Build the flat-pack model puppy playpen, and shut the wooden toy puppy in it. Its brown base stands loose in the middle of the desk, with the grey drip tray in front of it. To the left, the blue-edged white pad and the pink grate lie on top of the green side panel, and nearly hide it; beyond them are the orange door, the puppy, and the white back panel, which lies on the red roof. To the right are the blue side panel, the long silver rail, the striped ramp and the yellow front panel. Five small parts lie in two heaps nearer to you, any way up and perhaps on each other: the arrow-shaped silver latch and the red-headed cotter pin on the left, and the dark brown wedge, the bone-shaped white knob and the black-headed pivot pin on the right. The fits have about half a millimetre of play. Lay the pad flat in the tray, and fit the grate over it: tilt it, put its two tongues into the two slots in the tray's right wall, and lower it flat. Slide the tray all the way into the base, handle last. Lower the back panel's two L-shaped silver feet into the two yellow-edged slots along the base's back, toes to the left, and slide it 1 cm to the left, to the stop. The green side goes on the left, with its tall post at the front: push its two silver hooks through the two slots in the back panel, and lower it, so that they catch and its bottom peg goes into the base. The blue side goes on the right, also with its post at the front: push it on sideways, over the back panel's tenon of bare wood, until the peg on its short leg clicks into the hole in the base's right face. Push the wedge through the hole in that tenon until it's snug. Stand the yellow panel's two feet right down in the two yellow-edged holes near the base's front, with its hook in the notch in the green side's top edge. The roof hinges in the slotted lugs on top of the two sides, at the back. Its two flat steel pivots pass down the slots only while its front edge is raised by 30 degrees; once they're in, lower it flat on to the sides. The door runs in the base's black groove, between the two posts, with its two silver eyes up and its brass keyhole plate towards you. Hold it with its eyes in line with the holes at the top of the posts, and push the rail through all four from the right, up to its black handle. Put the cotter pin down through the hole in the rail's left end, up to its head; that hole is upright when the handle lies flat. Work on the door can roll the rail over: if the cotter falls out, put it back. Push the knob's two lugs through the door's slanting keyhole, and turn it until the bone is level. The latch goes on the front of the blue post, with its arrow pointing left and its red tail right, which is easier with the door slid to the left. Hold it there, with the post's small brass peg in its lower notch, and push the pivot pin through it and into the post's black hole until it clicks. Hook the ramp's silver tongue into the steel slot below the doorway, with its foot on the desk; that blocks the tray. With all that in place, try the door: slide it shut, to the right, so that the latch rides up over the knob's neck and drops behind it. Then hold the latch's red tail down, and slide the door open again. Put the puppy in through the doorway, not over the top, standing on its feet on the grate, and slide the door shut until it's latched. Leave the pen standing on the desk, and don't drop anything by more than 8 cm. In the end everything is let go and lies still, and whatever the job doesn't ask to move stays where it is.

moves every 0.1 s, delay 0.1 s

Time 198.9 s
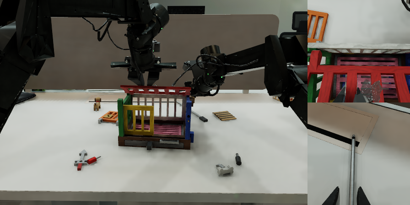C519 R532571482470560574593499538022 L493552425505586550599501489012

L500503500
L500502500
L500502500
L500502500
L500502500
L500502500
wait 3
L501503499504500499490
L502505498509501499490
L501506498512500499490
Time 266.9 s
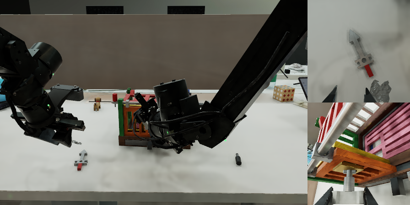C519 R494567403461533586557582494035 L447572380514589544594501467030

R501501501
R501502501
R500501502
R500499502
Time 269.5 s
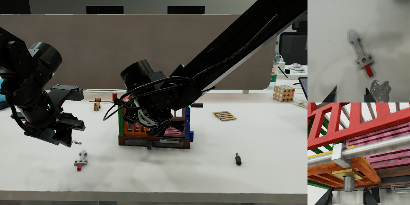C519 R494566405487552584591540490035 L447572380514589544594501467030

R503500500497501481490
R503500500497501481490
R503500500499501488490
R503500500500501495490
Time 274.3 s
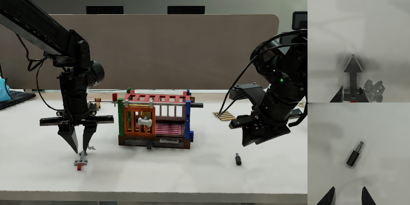C519 R553569383487589543595499532031 L453582391500600499599500510017

L501508502
L500508501
L500508501
L500507501
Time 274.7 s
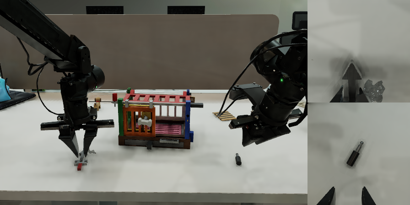C519 R553569383487589543595499532031 L453585391500600499599500510017

L500504502
L500502502
L500502502
L500502502
L500502502500500500484
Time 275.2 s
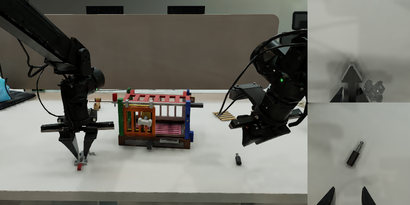C519 R553569383487589543595499532031 L453586391500600499599500510017

L500502502500500500484
L502502501500501499493
L502502501500501499493
L502502501500500499493
L502502501
L502502501
L502502501
L502502501
L502502501
L502502501
L502502501
L502502501
L500490499501497499493
L497478497501494499493
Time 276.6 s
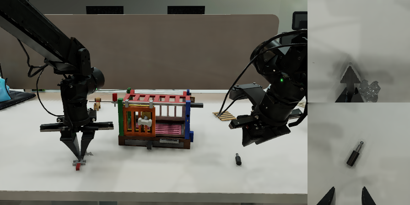C519 R553569383487589543595499532031 L452586391498600499599502511008

L491476492500480499493
L486479487500469499493
L486487486499462499493
L489490488499461499493
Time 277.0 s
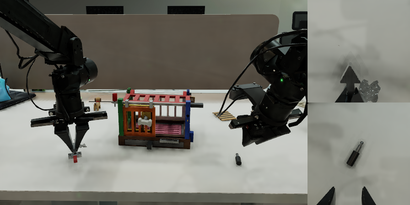C519 R553569383487589543595499532031 L449580389499600500593501536008

L493492491500460499493
L494493492500460499493
L496494493500460499493
L496495494500460499493
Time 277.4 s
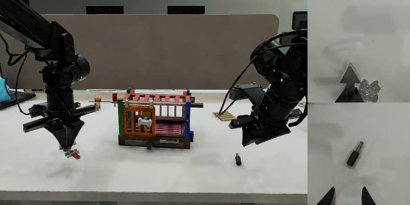C519 R553569383487589543595499532031 L447578387500600500566499575008

L498496495500460499493
L499497495500460499493
L500498496500460499493
L502498497500460499493
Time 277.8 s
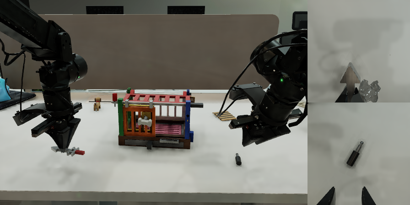C519 R553569383487589543595499532031 L446577387501600501523499597008

L504499498500460499493
L504500498500459499493
L506502500500459499493
L507504501499460499493
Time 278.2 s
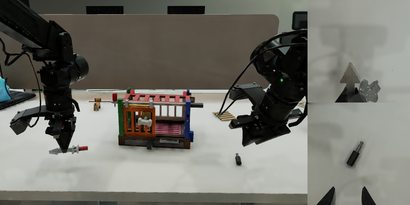C519 R553569383487589543595499532031 L447577387501600502480498598008

L509506502499461499493
L511505504500462499493
L512506505500466499493
L513506506500471499493
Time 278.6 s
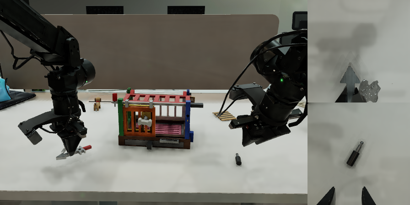C519 R553569383487589543595499532031 L450580390500600502433499575008

L510507504500480499493
L508508503500487499493
L504508501500494500493
L501509499
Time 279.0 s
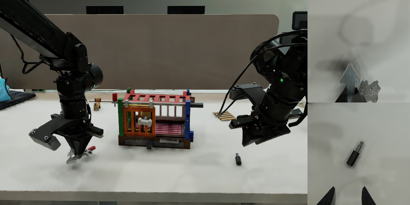C519 R553569383487589543595499532031 L452584392500600503418499557008

L500505498
L500501498
L500499498
L500499497
